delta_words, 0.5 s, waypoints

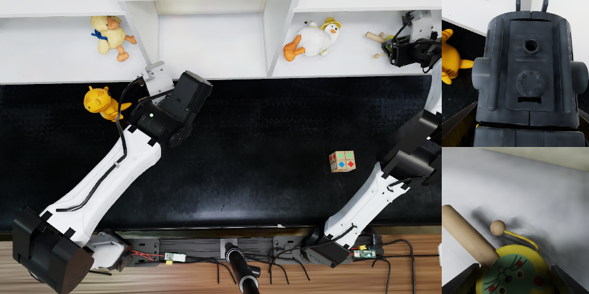R 477 756 483, -18 74 65, 96 -1 28, 49. L -127 698 301, -28 72 64, 92 0 40, 60. Camera 880, 1 97 25, 100 -1 0

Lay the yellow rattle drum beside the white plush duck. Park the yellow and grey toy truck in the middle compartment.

R down 18 away 4 tipnear 1 cw 1 tipleft 1 open 29 L right 53 down 33 away 132 tipaway 1 ccw 2 tipleft 1 close 27
